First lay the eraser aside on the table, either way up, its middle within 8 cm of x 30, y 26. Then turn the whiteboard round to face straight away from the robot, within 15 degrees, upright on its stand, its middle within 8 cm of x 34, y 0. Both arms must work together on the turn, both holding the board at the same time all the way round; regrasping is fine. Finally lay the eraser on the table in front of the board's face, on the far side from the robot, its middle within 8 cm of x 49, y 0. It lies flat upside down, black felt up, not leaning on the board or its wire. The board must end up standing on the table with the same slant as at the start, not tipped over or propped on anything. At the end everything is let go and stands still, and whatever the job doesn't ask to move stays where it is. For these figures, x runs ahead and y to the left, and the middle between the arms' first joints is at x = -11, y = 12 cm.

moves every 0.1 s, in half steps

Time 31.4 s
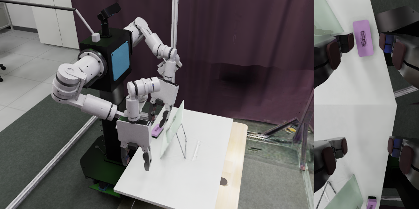C535 R474757488500600499406500534101e467711537 L498764583480596480421496561071e530703672

L505500496501502497500
L505500496
L505502496499500496500
L505500496
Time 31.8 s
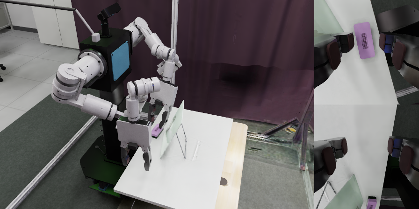C535 R474757488500600499406500534101e467711537 L497764581481596480422498563071e529703670

L504500499501500497500
L506500500
L506500498499502498500
L506502500
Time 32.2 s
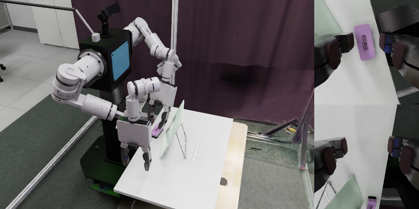C535 R474757488500600499406500534101e467711537 L497765580481596480423498564071e529703669

L506502500
L506500500e494504494
L506500500499500498500e494504494
L504500499
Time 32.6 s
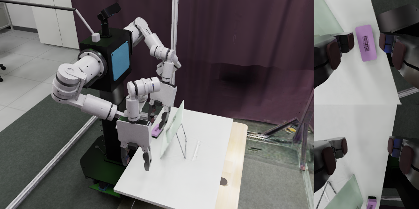C535 R474757488500600499406500534101e467711537 L497765579482596480423499564071e528703669

L506500498501500497500
L506500498
L506500500499502498500
L506500500
